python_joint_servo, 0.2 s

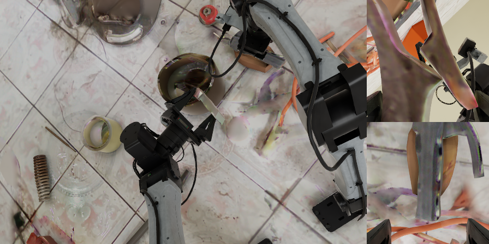R joints -10 122 116 -80 -3 -34, 423 -226 147, 8 4 -100, 42 -91 0, 66. L joints -5 94 54 6 63 -105, 374 -20 194, 30 -92 -26, 74 5 67, 81. Camera 118 -82 868, 34 17 -92, -53 -77 -34
right.servo_j([-0.167, 2.132, 2.027, -1.396, -0.055, -0.594])
right.gripper.move(0.066)
left.servo_j([-0.094, 1.645, 0.939, 0.109, 1.093, -1.826])
left.gripper.move(0.081)

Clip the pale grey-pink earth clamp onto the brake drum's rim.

left.servo_j([-0.095, 1.648, 0.952, 0.084, 1.086, -1.819])
left.gripper.move(0.041)
